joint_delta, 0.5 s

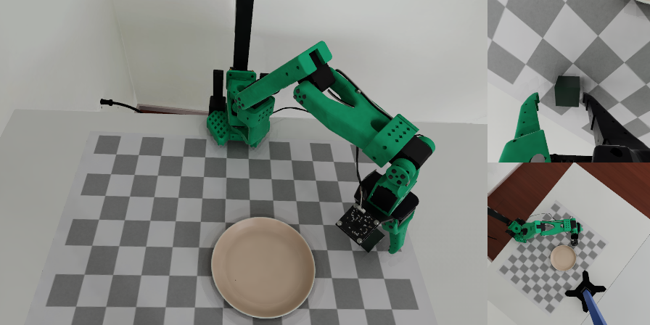R joints -47 38 -27 77 -5, 181 196 27, 3 4 -100, -75 -66 -5, 44. Camera 415 -10 469, -61 4 -79, -3 100 7

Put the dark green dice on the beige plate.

R500524511471497456
